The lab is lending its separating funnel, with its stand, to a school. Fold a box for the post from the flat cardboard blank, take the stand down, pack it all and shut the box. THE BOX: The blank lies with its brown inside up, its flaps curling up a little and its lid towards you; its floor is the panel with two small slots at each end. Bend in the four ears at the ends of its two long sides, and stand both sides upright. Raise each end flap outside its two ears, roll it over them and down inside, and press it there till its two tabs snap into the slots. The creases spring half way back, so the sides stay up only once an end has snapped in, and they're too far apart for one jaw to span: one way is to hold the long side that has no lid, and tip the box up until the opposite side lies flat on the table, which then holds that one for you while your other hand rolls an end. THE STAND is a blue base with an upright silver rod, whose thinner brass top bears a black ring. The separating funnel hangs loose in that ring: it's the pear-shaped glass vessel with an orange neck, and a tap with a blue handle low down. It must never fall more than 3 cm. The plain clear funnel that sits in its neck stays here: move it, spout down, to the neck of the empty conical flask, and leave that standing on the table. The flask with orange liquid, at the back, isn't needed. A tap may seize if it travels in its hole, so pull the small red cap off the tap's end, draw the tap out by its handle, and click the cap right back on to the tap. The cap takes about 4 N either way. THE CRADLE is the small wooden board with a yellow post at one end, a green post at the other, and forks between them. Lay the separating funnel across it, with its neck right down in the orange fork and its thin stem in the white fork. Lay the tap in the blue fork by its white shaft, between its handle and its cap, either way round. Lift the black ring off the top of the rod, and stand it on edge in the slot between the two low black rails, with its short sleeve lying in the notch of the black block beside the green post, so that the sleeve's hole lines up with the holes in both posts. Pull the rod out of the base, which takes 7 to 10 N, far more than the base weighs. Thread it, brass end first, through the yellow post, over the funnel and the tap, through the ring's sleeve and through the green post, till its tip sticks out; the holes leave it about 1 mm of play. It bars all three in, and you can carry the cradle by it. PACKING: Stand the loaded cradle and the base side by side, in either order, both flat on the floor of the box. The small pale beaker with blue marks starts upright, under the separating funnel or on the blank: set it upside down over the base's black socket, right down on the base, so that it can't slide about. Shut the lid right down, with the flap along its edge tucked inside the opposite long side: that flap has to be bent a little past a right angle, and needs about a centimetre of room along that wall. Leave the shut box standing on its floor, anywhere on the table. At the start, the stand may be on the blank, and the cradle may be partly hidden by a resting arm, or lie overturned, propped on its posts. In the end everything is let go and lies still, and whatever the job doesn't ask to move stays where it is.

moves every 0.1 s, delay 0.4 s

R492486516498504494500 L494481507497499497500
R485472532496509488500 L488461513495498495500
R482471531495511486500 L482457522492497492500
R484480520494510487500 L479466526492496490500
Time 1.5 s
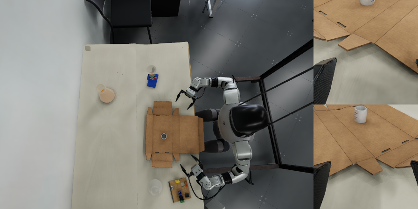C576 R538772312446528421417495555084e609752345 L544781228442539571578500563083e615756212

R488490510495508490500 L483480523492496490500
R488491511496509490460 L485494522492496489467
R487491512496510488460 L483503522491495488467
R486492510496510488464 L479509526489495487479
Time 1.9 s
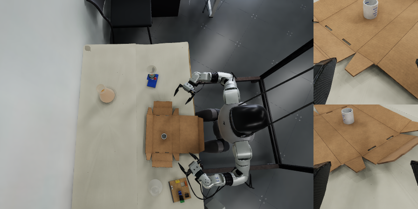C576 R535767320444533424421505561084e607748349 L540771232443546568577501564083e613753209

R487496507496509488484 L479516527488495485500
R491499505497507491494 L487517520491496487500
R491500504497507491500 L486520517490495487500
R490502503497508490500 L482519518488494487500
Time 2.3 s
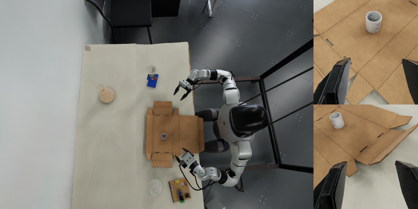C576 R531764324441538429429518568051e603745352 L532764240445557560574500567054e599750206

R491501502497507491500 L480515518489495489500
R491503501497508490500 L480518516487494488500
R490504501496509489500 L478517517487494489500
R490503500497508489500 L479513517488495491500
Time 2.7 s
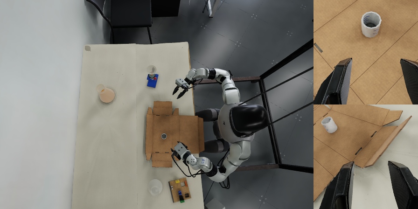C576 R527764325439543433439530574035e599744353 L525768251453572551571497570050e581749212

R489506500496509487500 L488510505492496494500
R487508499495510484500 L496505500496498497500
R486509498494512482500 L498499499
R487511497494512480500 L497495501
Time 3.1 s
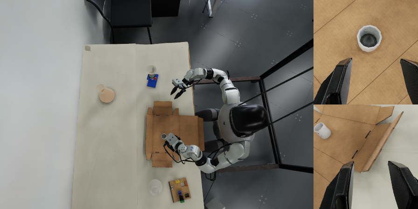C576 R523765325439548437450539578035e594744352 L517772260461583539568498573050e568746223

R493508498496508487500 L497495502
R494507499497507488500 L496494500
R493506499497507489500 L497496500
R490503497496508489500e485494498 L499498500
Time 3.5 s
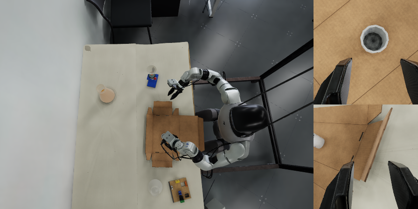C576 R518767324440555442468550581035e586745350 L516776260464587534566498575050e565744226

R495502499497505493500e494491503
R495501498497504494500
R493500496497504494500
R491500497497505493500 Le499495496
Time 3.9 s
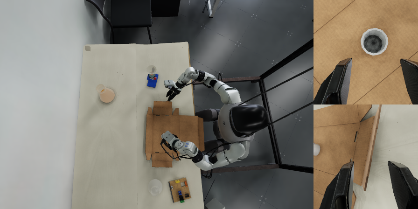C576 R515770324443562446484556581035e580746347 L516775260463587533566499575050e564743226

R493502497497505492500e489492499 Le499495495
R494501498497504494500e493491501 L500500502
R496498498498502497500 L500501502
R496496497
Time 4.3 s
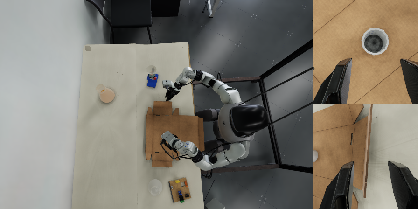C576 R514772324445566448494559581035e577744347 L515775260463587533566500575050e564743226

R497495499
R497494499
R497494500
R497493499
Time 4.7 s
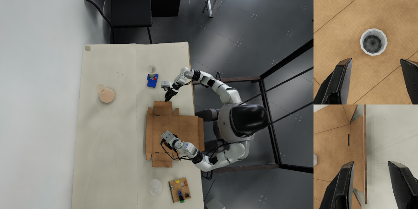C576 R513774323448569449502561580035e575743347 L516775261463587534566499575050e564742225

R497495499
R498496499
R499498500
hold
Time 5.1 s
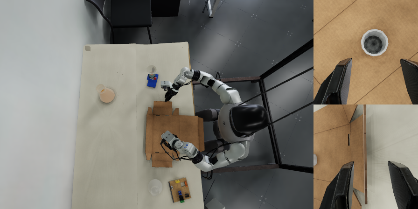C576 R513773323448569449502560580035e575743347 L515774260463587533566499575050e564742225

hold
hold
hold
L496508503
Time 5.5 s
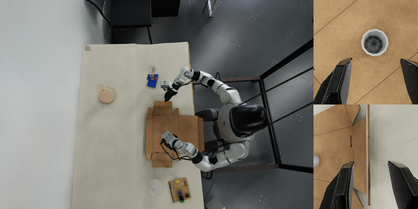C576 R512772323448568449501561579035e575742347 L515774260463587533566499575050e564742225

L493515506
L492518507
L494513504
L496512503
L497511504
L497511505
L497511503
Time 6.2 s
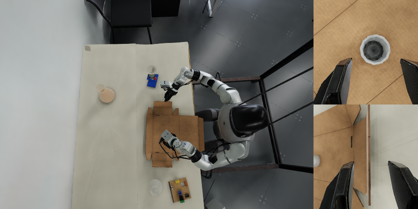C576 R512772323448568449501561579035e575742347 L513778262463587534566499575050e564742227

L497511503
L497510503
L497509504e499498501
L499507503e499498499
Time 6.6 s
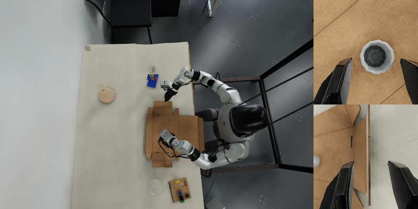C576 R512772323448568449501561579035e575742347 L512781263463587533566500575050e564743228

L501504503
L501502502
hold
hold
